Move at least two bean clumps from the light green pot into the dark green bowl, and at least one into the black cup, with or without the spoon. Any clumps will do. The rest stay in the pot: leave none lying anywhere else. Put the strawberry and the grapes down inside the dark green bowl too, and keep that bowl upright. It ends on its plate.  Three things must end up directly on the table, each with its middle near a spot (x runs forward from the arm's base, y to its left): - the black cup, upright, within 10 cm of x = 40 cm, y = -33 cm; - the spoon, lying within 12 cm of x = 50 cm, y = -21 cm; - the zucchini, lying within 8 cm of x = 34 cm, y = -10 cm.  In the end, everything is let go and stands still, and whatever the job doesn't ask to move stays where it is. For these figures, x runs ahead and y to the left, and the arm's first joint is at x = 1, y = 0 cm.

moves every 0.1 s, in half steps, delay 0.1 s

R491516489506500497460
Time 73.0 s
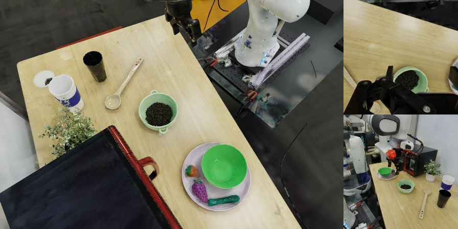C563 R512669407517598490561481423088e604578468

R481534476508498494460
R468554461514498491460
R456566448518498490460
R451564444520498491460
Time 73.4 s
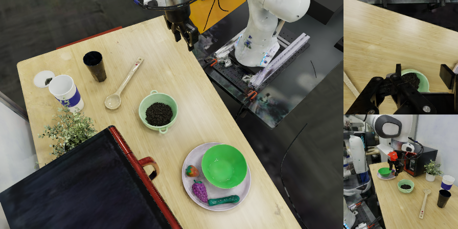C563 R511674405520598494561482423060e599577464

R447566440521500490460
R446568438521500490460
R443568436520500488464
R441570434520502488474
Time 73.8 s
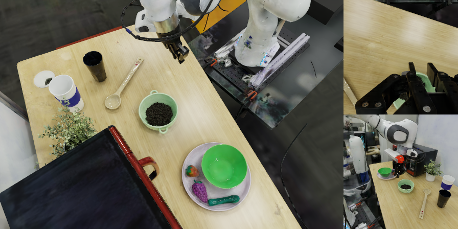C563 R506684399525597504562487423021e586575452

R443572433520502488484
R443572433520502488494
R445572433521502487500
R448570433521502487500
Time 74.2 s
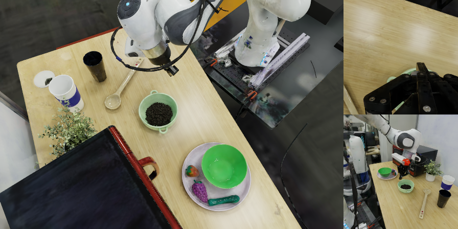C563 R498697390530594515563492423000e570579436

R450568434522502486500
R453564437520502486500
R457556441518502487500
R461548448517502488500
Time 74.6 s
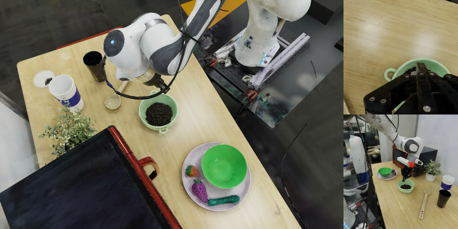C563 R493707384534591524564496423000e559586424

R467536454514502491500
R474522464510504493500
R480516469508504494500
R484510473508504494500
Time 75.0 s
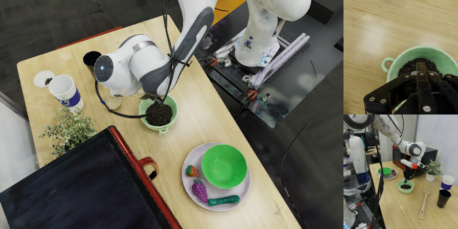C563 R488714379537588530564499423000e551594415

R487506473506504494500
R488506475506504494500
R490508476504504496500
R491508477506504497500
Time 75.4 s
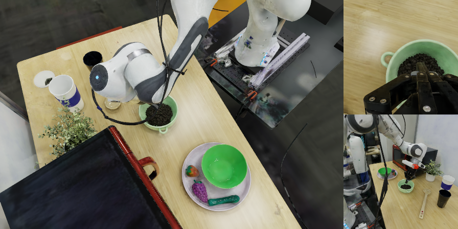C563 R486716376539586532565500424000e547598411

R493508479506504497500
R496502482504504496500
R498498484503504497500
R498494487
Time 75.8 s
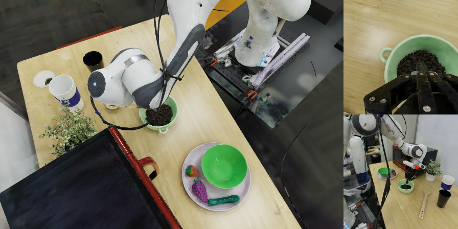C563 R485718375539585534565500424000e546601410

R500492489
R501490490
R504492490
R503494491
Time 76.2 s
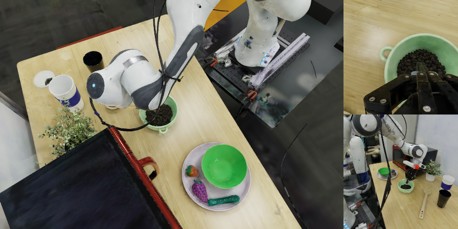C563 R485718374540585534564500423000e545601409

R501498493
hold
hold
hold
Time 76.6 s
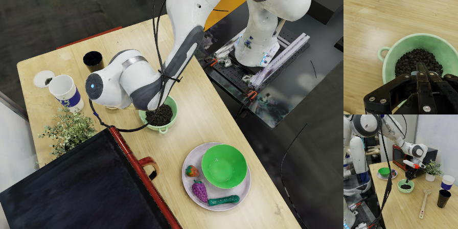C563 R485717373541585534563500423000e545602409

hold
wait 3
R508502497500514500500
R517508494500528500500
R523512494500538500500
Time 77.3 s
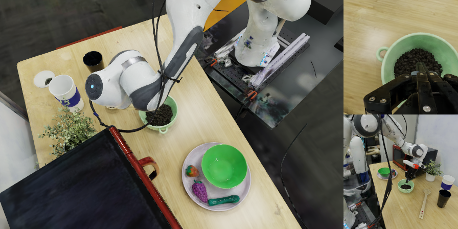C563 R486718372542585531559500419000e545602409

R527516498500544500500
R527518501500546500500
R527518501501546501500
R525518500500546503500
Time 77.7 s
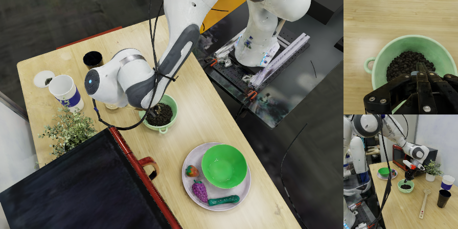C563 R489719370549584523542500409000e544602410

R528516500499546504500
R530514501499546504500
R531512502500546506500
R531508502500548506500
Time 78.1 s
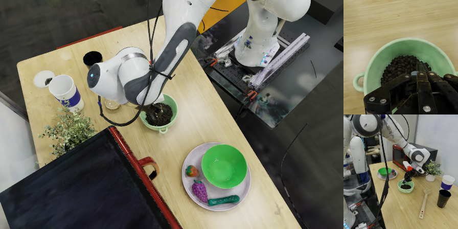C563 R493723368554583510517501401000e544601411

R533508504499548507500
R531510505499548507500
R533510507500548506500
R531524511499538504500
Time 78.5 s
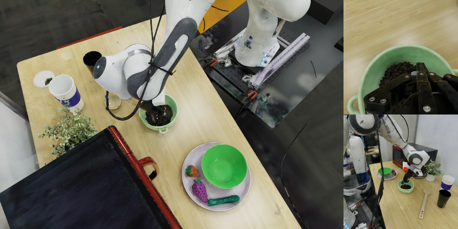C563 R496725365555584497493501400000e546599413

R528532511499526504500
R523534514500516506500
R517532514500510506500
R513530510500506506500
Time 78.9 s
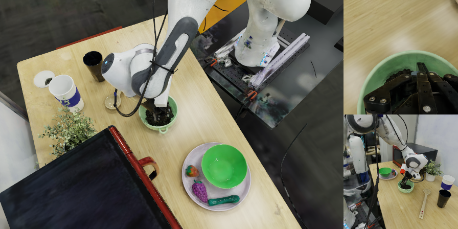C563 R499730366554584491483501402000e547598414

R510528507500502506500
R509526506
R506520506
R503514506
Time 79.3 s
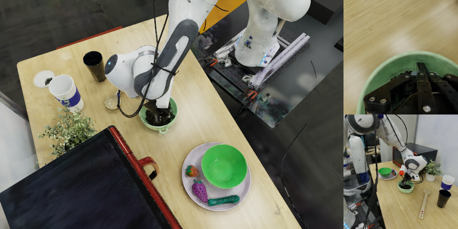C563 R500733366554584491482501402000e546598413

R499510507
R492508509
R487508510
R482508510
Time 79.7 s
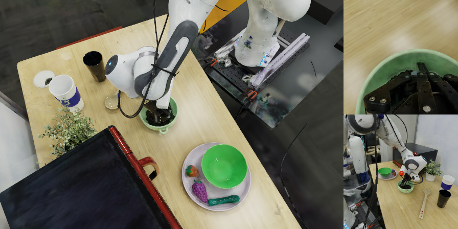C563 R500733366553584491481501402000e546598413

R485508510
R485506510
R486506509
R486506509
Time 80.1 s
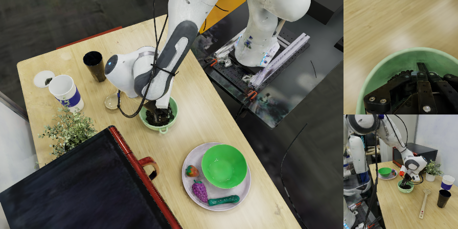C563 R499733366553584491481501402000e546598413

R487506507
R487506507
R489504509
R492504506
R494504506
R497504503
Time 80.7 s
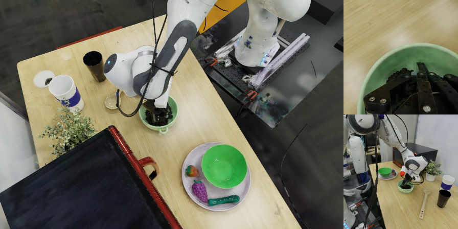C563 R498733367552585490481501402000e546598413

R500504503
R501504501
R501504501
R501504501
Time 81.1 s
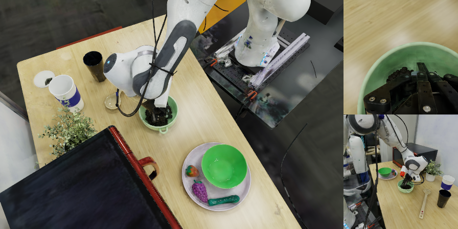C563 R498733367552585490481500402000e546598413

R501504501
R501504501
R501504501
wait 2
R497504503500500500535
R494502503500500500535
R492504503503500511532
R490506504504500521523
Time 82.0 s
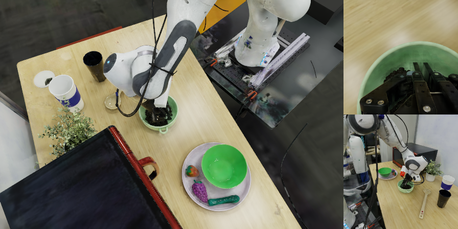C563 R497733367551585490481500402021e546598413

R493506507507500530514
R502504513510500532500
R509492511510502535500
R504494513510504538500
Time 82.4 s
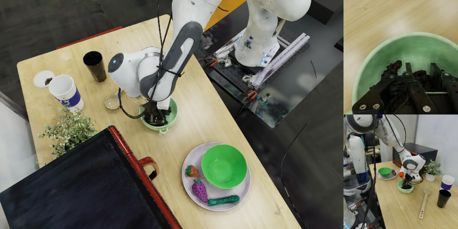C563 R494735366540591492483499402035e549597413

R503494514510504538500
R502494516510504538500
R502496516510504538500
R500498517509504537500
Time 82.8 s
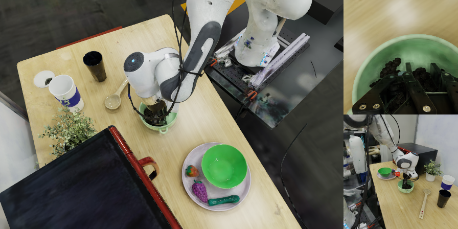C563 R493736366522597496483500401035e555592413

R506496517506504525500
R509496517504506516500
R509496517503506506500
R509496517504506501500
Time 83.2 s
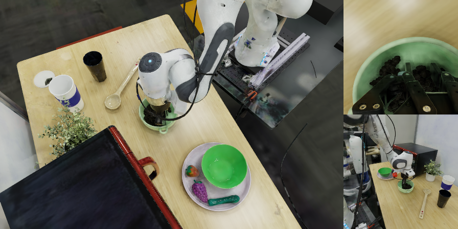C563 R492736366509600498483499401035e559590413

R509494517503506500500
R509494517503506500500
R510496515
R511494511
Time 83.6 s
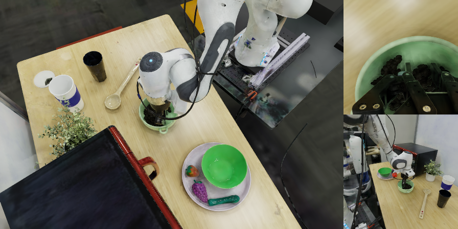C563 R492736367508600498482500402035e559590414

R511494506
R510494501
R507494499
R504494496
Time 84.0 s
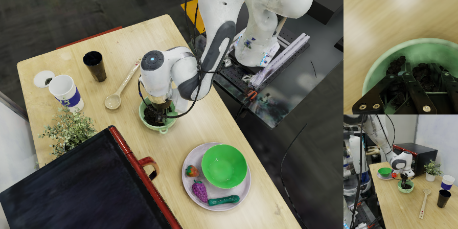C563 R493736369508600499481501402035e560590414

R503494494
R503494494
R500494494
R500494494
R499496496
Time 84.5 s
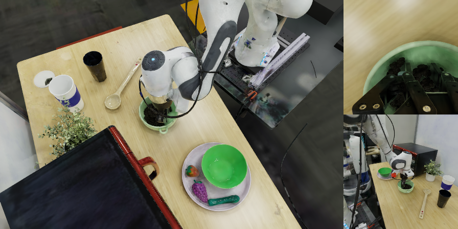C563 R493736369509600499481501402035e560589414

R499496496
R497496497
R499496499
hold
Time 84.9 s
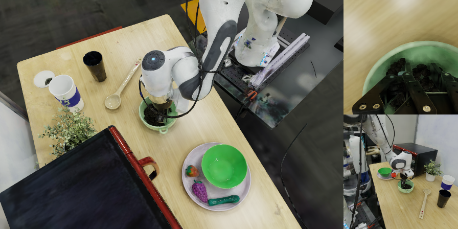C563 R493736368508600499481500402035e560589414

hold
hold
hold
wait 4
R497502500500500500464
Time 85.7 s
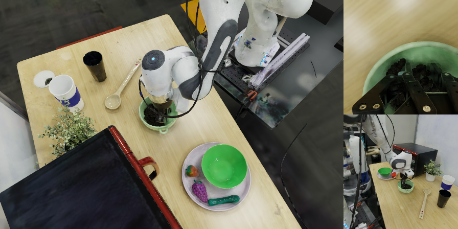C563 R494735368509600499481500402035e560589415

R497502500500500500464
R497502500500500500468
R500502500500500500470
R499502499500500500470
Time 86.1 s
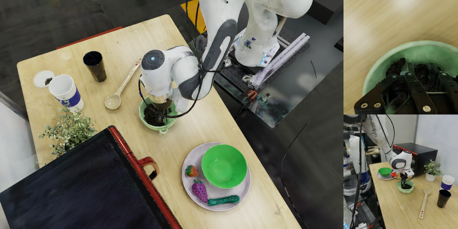C563 R493735368509600499481500402029e560589415

R499502499500500500470
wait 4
R500476500
R500448500
R500404500
R501368501
R507388501
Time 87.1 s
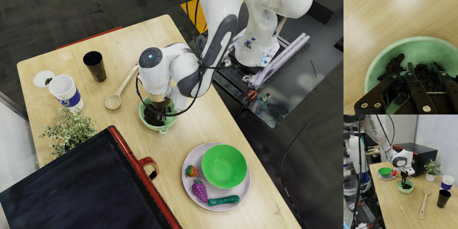C563 R492729368509600500481501402029e562587417

R513424501
R517466503
R518494504
R517506505
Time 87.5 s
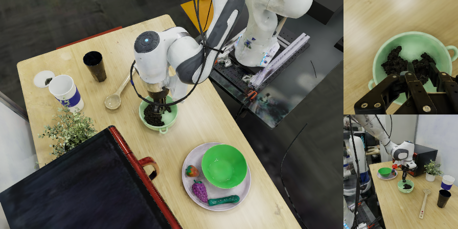C563 R491717368509600498480500402029e566583424

R514504505
R507498501
R500494500
R496492499
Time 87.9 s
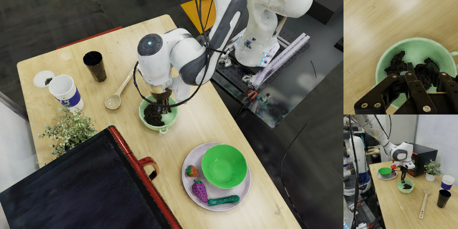C563 R494718368510600500481502402029e566583424

R496494499
R497496500
hold
hold
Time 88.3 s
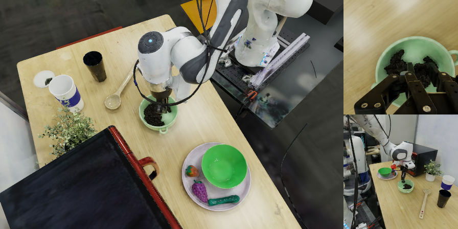C563 R493717368509600499481500402029e567582425

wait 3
R513490484
R527478470501498501490
R545464451
R559456440501496501490
